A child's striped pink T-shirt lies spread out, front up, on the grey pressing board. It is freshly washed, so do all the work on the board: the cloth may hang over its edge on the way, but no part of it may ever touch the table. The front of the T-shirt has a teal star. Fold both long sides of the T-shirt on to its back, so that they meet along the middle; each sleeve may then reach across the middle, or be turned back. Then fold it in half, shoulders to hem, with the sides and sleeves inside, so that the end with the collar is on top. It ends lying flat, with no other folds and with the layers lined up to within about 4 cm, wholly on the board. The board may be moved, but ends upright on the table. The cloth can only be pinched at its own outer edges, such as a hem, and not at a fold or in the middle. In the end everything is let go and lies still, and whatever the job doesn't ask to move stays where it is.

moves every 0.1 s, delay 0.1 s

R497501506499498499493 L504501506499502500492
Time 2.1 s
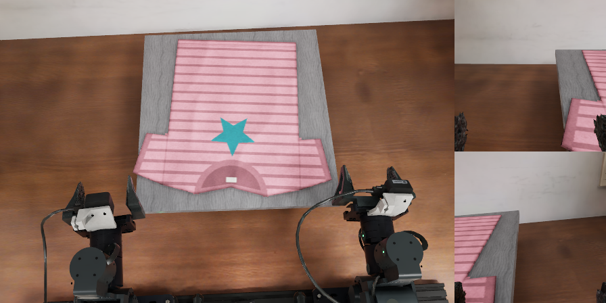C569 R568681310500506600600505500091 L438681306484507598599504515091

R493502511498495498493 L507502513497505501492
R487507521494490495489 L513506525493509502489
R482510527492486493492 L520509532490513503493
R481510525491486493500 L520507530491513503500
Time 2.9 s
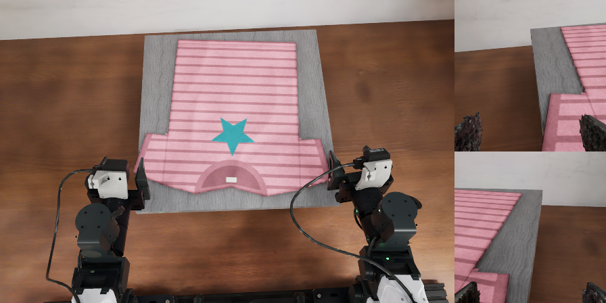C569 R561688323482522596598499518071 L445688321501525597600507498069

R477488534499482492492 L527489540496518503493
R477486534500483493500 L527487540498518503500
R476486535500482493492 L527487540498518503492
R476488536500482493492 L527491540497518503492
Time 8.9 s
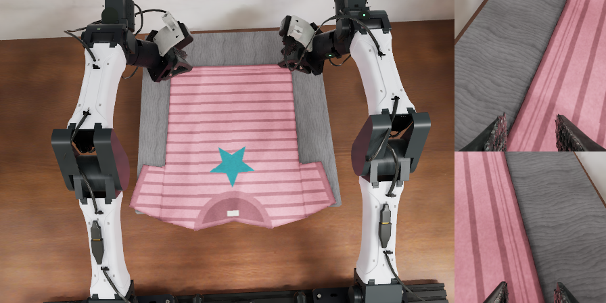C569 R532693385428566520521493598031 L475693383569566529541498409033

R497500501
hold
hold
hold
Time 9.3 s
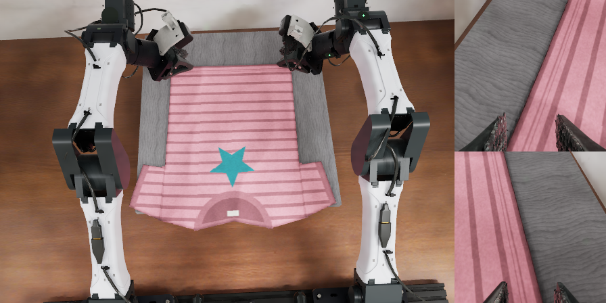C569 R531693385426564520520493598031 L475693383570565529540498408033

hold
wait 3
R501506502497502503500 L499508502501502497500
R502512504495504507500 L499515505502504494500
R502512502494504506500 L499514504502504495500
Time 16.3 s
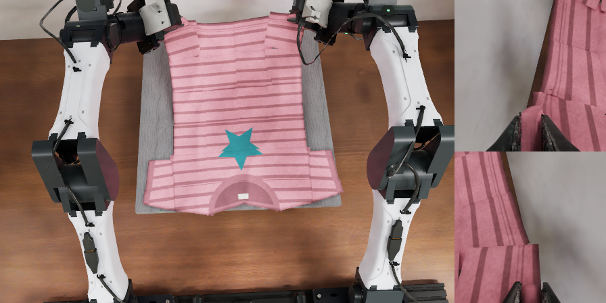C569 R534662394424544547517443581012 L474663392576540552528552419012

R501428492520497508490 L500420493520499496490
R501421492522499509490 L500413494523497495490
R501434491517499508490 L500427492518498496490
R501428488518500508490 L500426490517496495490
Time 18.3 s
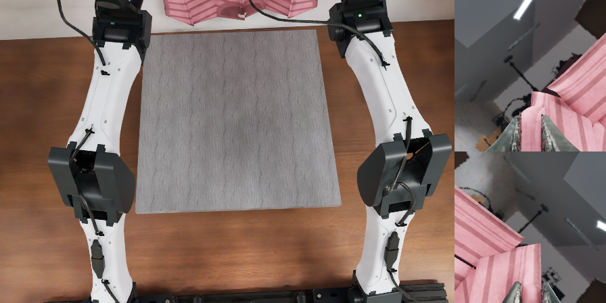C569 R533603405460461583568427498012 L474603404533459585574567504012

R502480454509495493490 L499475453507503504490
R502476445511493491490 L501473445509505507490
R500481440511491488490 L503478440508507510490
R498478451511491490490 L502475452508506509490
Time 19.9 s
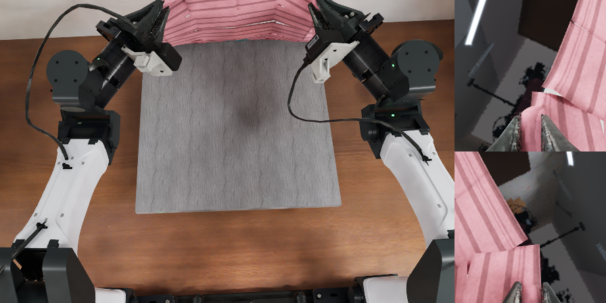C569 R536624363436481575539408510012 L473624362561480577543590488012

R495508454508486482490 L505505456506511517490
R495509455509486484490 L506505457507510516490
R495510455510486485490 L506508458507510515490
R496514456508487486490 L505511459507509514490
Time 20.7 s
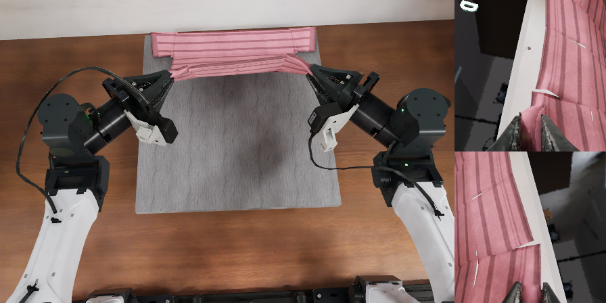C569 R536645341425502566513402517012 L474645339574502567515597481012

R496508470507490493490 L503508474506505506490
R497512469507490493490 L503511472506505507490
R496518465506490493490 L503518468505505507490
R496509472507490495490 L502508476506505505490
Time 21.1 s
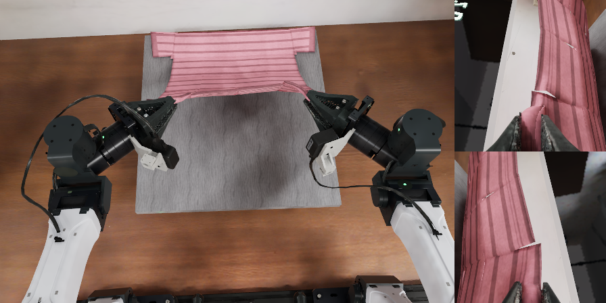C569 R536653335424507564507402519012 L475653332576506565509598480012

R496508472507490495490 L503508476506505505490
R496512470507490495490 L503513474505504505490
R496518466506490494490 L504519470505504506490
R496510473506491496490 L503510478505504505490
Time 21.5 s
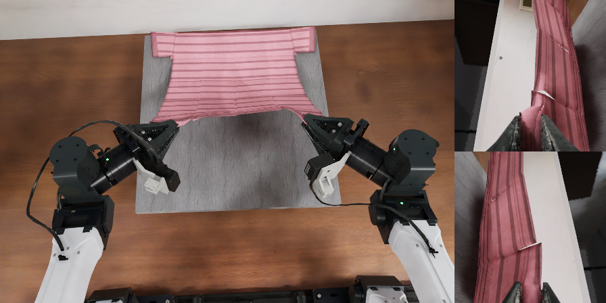C569 R536662327423511562502402520012 L475662325576510564504598480012

R496509474507491496490 L503510479505504504490
R496512472506491496490 L503514476505504504490
R495519468506491495490 L504520471505504505490
R495509475506491497490 L503510479505504504490
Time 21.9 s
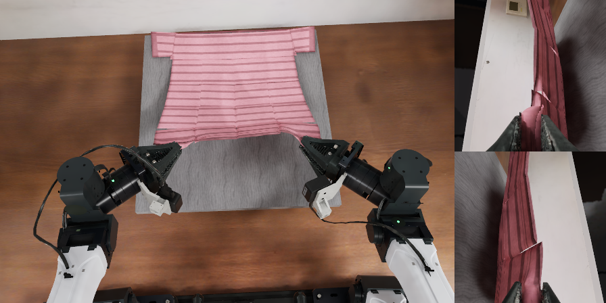C569 R536673319422517561496402521012 L475673316577515562498598479012

R495509475506491496490 L503510480505504504490
R495512472506491496490 L503515477504504504490
R495518468506490495490 L504522472503504505490
R495509476507491496490 L504512480504504504490
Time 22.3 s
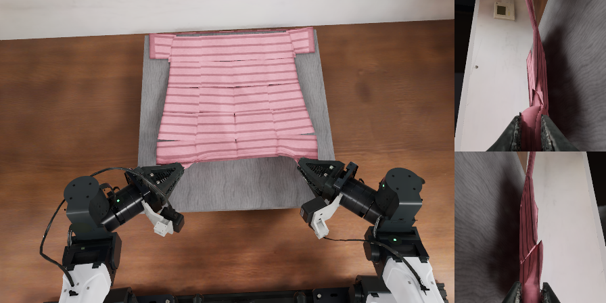C569 R536681312422521559491403523012 L476680310577518562494597478012

R494505479507491496490 L504508483505504504490
R494504479507491496490 L504508484504503504490
R494505479506491496490 L504510482503503504490
R494502482507492497490 L504506486504503504490
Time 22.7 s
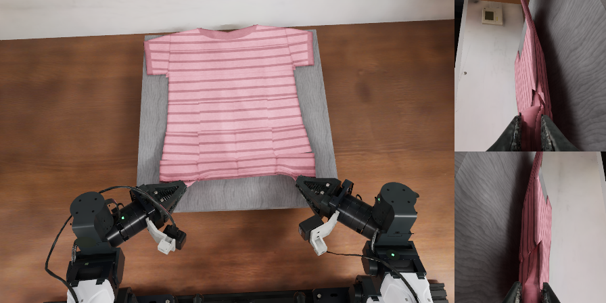C569 R536689305422527557484404523012 L476689303577523560489597477012

R494499486507493498490 L503503489504503503490
R494497488506493499490 L503500492504502502490
R494495490506493499490 L503499494503502502490
R494494491506493500490 L503499494503502502490
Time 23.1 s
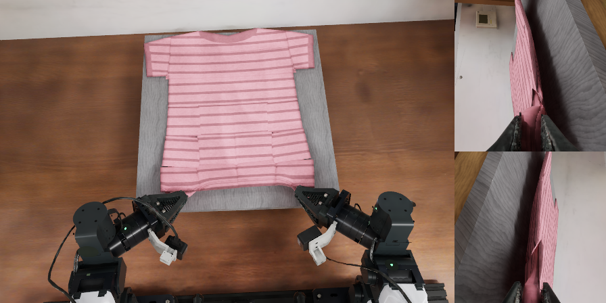C569 R536692302423529556480405522012 L476691300576524560486597479012

R493494490506493500490 L503499495503502502490
R493494490505493500490 L503498494503503501490
R493493490505493500490 L504498494503503501490
R494492492505493500490 L504496495503503501490
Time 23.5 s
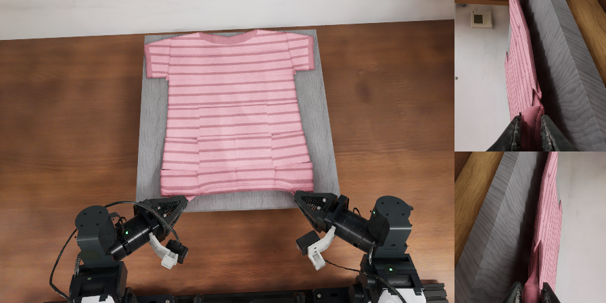C569 R536695300423531556477405522012 L476694298576526560484596478012

R494490494505493501490 L503494497503502500490
R494488495505494502490 L503493498503502500490
R494487495505494502490 L503492499503502500490
R494487495505494502490 L503492499503502500490
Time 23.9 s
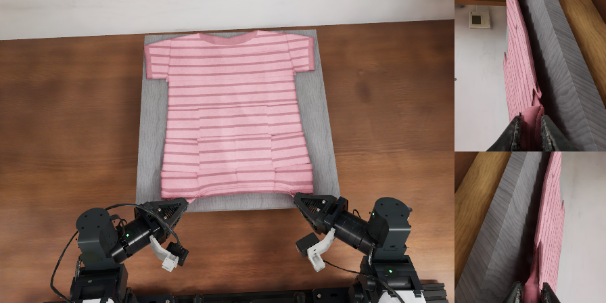C569 R536695300423532556476405521012 L476695298575527560483596479012

R493487495504493502490 L503492499503502499490
R493488495504494503490 L503492499503502499490
R494488496503494503490 L503493499
R495489497503495502490 L503494499
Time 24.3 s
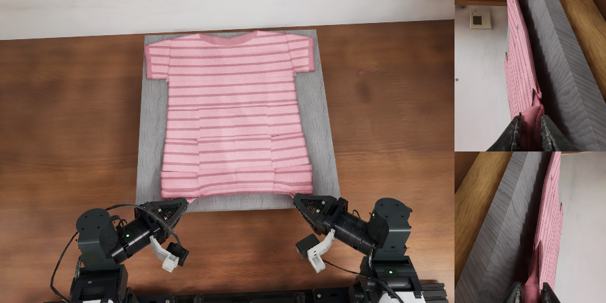C569 R535695299422531555476405519012 L477694297575526560482596480012

R497491499502497502490 L502495500
R499492501 L501495500
R500494502 L501496500
R501496502 L501496500
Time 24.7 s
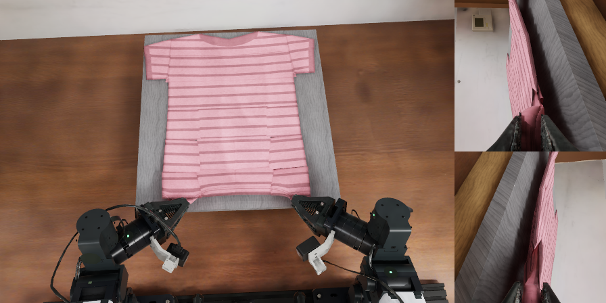C569 R534693298419528552477404517012 L477694297576526560482597481012

R501498502 L500497501
L500497501
L500497501
L500498501
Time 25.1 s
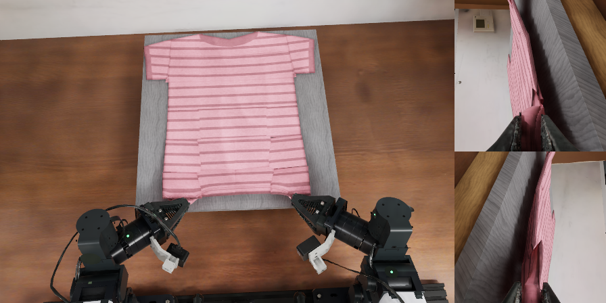C569 R534692298419528552477404516012 L477693297577525559483597481012

L500498501
L500498501
L500498501
L500498501
L500498501
L499498501
L499498501
L499498501
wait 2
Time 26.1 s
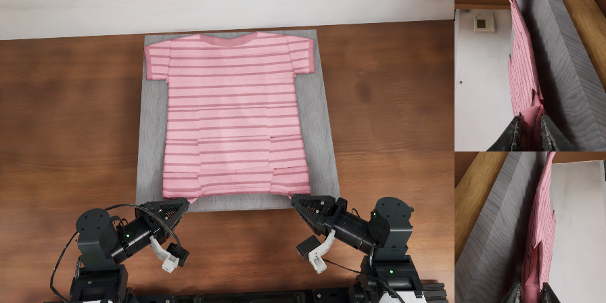C569 R534692298419528552477404516012 L477693297577525559483597481012

hold
hold
R500500500500500499524 L500501500500501500523
R500500500500500499524 L501501500500501500523
R500501500500500499517 L500501500499500500517
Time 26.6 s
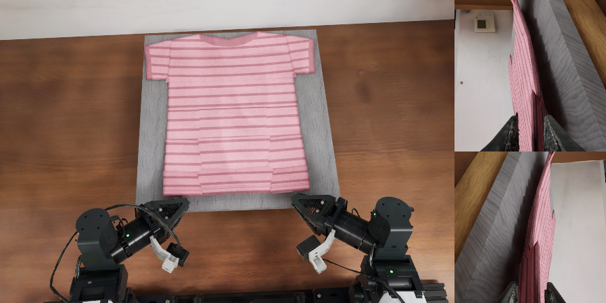C569 R534692299419528552477404516034 L478693297577525559483597481033

R500502500
R500502499
R500502499
R502500500501501500500 L498501500
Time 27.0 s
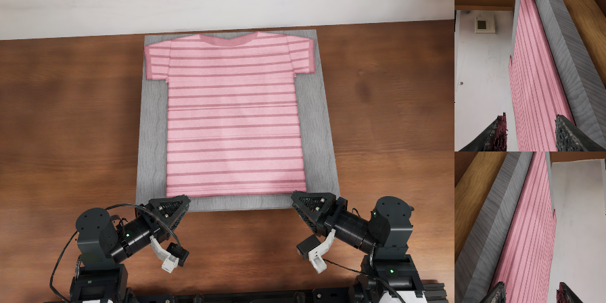C569 R534692299420529552477404517034 L478693297577525559483597481033

R504499500500502501500 L495501500499498499500
R514498501497506504500 L486499500496494496500
R522496502495510507500 L478496500494490493500
R526489503493513510500 L473490503493487490500
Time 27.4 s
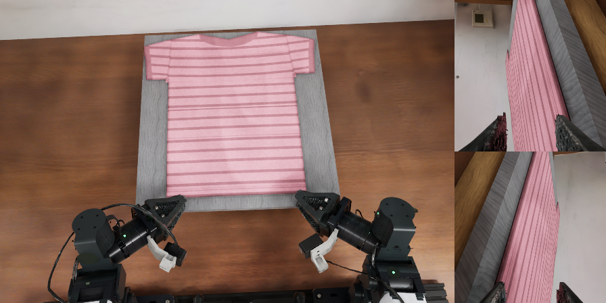C569 R538693299423530557479405522034 L474693297574526562486596477033

R525484503492513513500 L471485505492486487500
R520479508491513515500 L476484509490485485500
R515479512490513516500 L481484512489485484500
R506483518488514517500 L489487519487484483500
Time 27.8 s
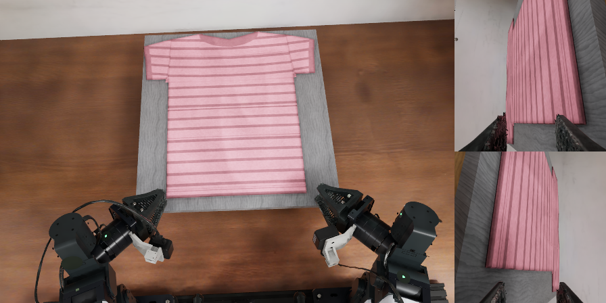C569 R548689303433527569496406533034 L465689300565523572503594467033

R503487524485516518500 L491489526486481483500
R501493529481519519500 L494495531482478482500
R502496533479522519500 L493498535481476481500
R503498535480524518500 L490500538481474482500
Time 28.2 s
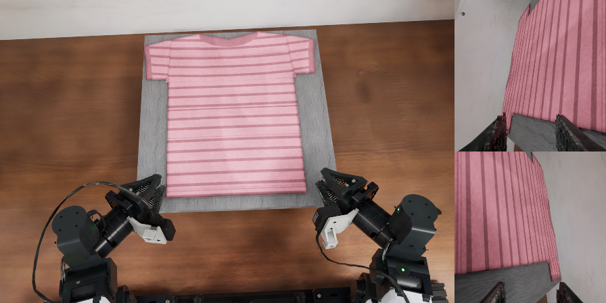C569 R547684310438526574514411543034 L465684308558523578521588458033

R506500537481526517500 L487502538482472482500
R507502537482526517500 L487504538483472483500
R507503538483527517500 L486504538484472483500
R506503537484526516500 L486505537485473484500
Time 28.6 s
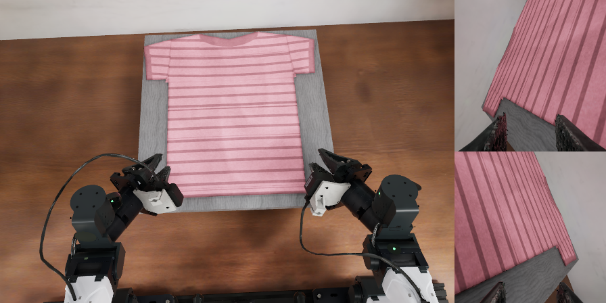C569 R546685320448531580534422552034 L465685318547529583541576450033

R506503536485526516500 L487505536486473484500
R507501536486526516500 L488502536488474484500
R506500535487525516500 L489502536488474484500
R504498536488525517500 L489502535488474484500
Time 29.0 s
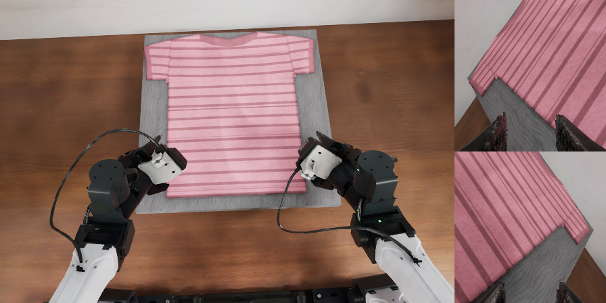C569 R545688332464541584558439555034 L464688331532539586564558450033

R503499535488524517500 L490502535488474484500
R503500534488524517500 L490504533488475484500
R502501533488524516500 L491505533488475485500
R501500533488523516500 L491505532488475485500
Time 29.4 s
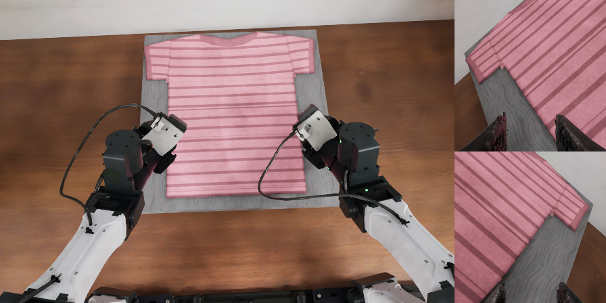C569 R545689343477550584576456547034 L464689342520548585581541458033

R501500533488523516500 L492504533489475485500
R500499533489523517500 L492504532489475485500
R498499532489523517500 L494504532489476485500
R496501530490522516500 L496504530490477485500
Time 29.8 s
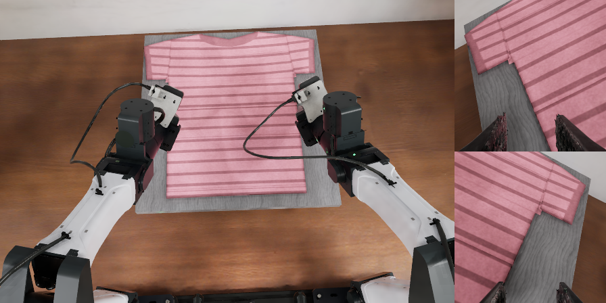C569 R544690354487560579590473535034 L463691353509560580593524472033

R495502528491521515500 L498504528492478486500
R495502521494517512500 L499505521494482489500
R495502516495515511500 L500505516495484491500
R495502513496512509500 L501506513495486493500
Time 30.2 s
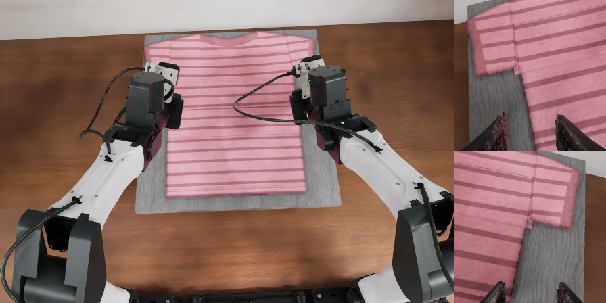C569 R543692361494567574597487520034 L464692361504566575599510486033

R494502512496511508500 L502505512496488494500
R495503510497509506500 L501506510497489495500
R495503509497508506500 L500506508497490496500
R496502506498506504500 L499505506497492498500
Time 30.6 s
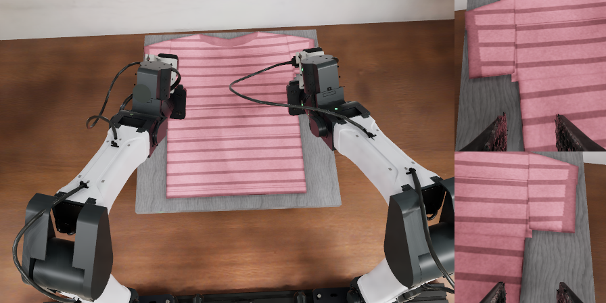C569 R541692365496570572599493512034 L465693364502569572600503495033

R495502506498506504500 L500505506497493498500
R495502506498506504500 L500505507497493498500
R495503507498506504500 L501505507498493498500
R497503504499504503500 L500505504499494499500
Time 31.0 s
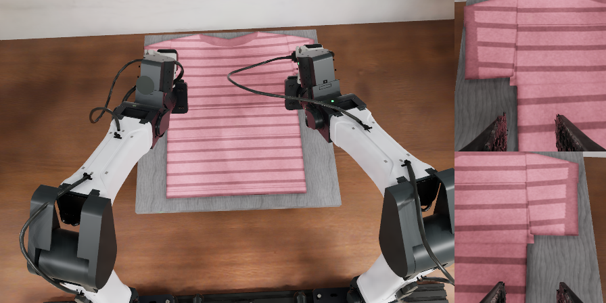C569 R540693367497572570600497507034 L466693367501572570600499500033

R497502502499503501500 L499505501499496501500
R498501501 L498504500499497501500
R498501501 L498504500499497502500
R498501501 L498504500499497502500
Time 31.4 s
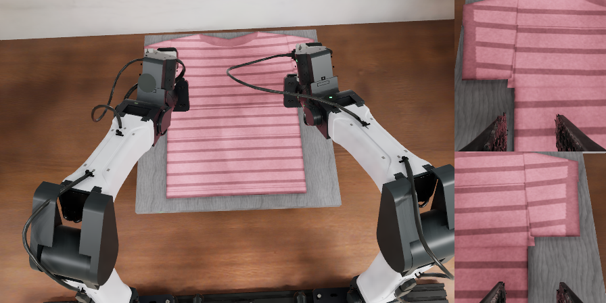C569 R540693367497572569600498506034 L466693367501572570600498501033

R498502500 L498505501499497502500
R498501500 L498504500
L498502500
hold
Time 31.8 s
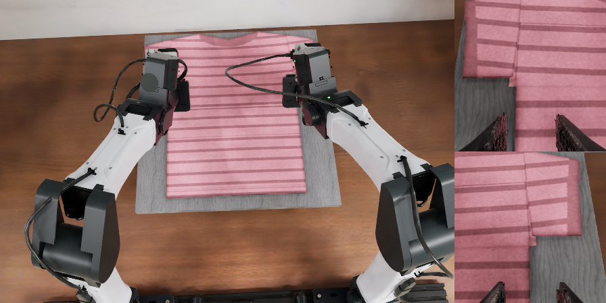C569 R540693367498572569600498505034 L466694367498572569600499503033

hold
hold
hold
R498505495 L498505496
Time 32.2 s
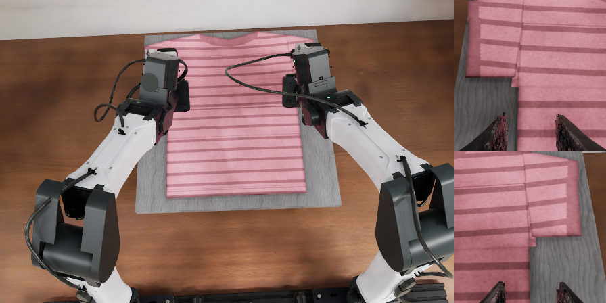C569 R540693367498572569600498505034 L466694367497572569600500504033

R495510489500500501500 L496510491500501500500
R496511489 L496510491
R500517486 L496516487
R502516488 L497514489
R502517488 L497515489
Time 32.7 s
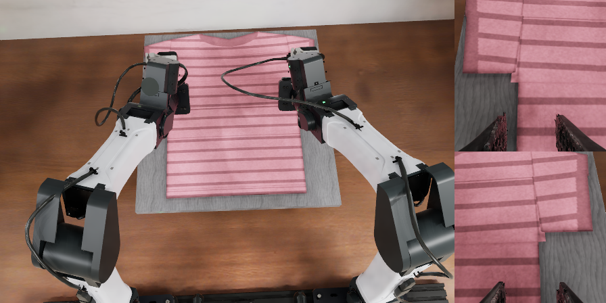C569 R538696366497571570600499505034 L465698366497572569600500504033

R502514489 L497512490
R503513491 L498511492
R503514492 L498511492
R503516492 L498513492
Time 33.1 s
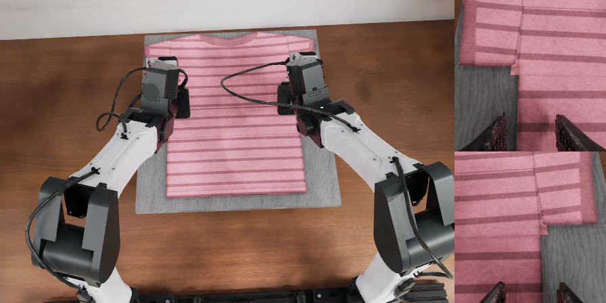C569 R537698366497571571600499505034 L465699366498571570600499504033

R504517491 L498514492
R503516491 L498513493
R503515491 L498512493
R503514492 L498512492
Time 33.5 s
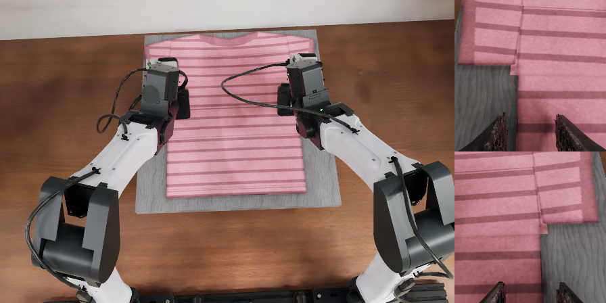C569 R537699366497570571600500505034 L465700366498571571600499504033

R503513492 L498513492498502501500
R503514492 L499513492498502501500
R501511493 L500510493
R500506496499500499487 L501505496499501500487
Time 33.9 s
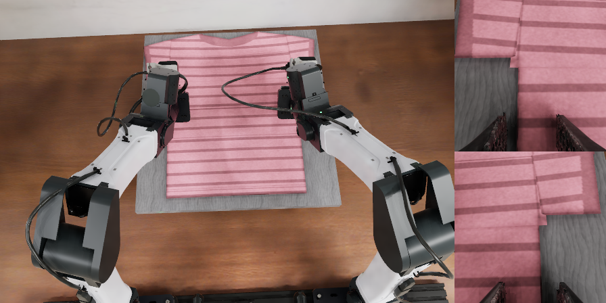C569 R538701364498571570600499504034 L465702365498571570600500503033

R499505497499500500487 L501505496499501500487
R500505497499500500487 L500505496498501500486
R500505497499500500492 L501505496498501500492
R499505497499500500482 L503506496498501500481
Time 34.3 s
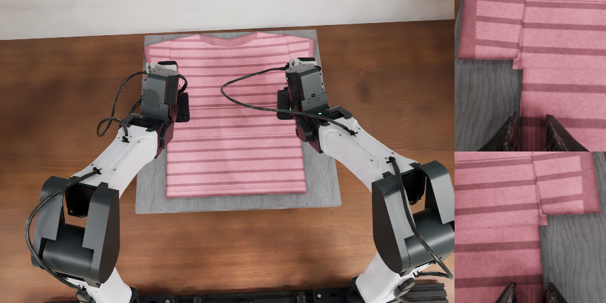C569 R538701364498571571600499504016 L465702365497571571600501504014

R499505497498499500485 L503506496498501499485
R499505497498499500490 L502505496498501499489
R499505497498499500490 L501505496498501500489
R499504497498499500490 L502505497498501500489
R499504497 L502505497
R499504498 L501504497
R499504498 L500505497
R500503498 L501504497
R500503498 L501504498
R500503498 L501503498
R500503499 L500503498
R500500499 L500500498
R500496498 L501497498
R500492494500501500490 L502493496500502498490
R501488489500502500490 L502488493500503496490
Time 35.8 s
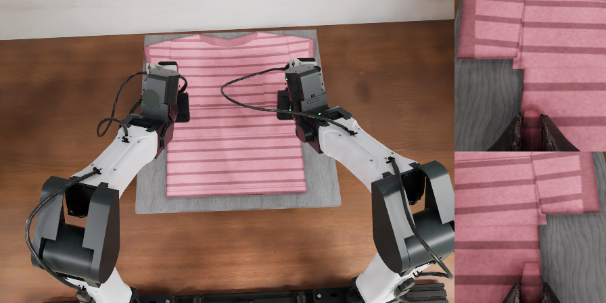C569 R538701364499571570600499503012 L465702364497571570600500503012

R503487479501504500490 L503488489500504493490
R505488473502506501490 L503488487501505491490
R507489469502507500490 L502488487501506489490
R507488469503508500490 L503489487502506488490
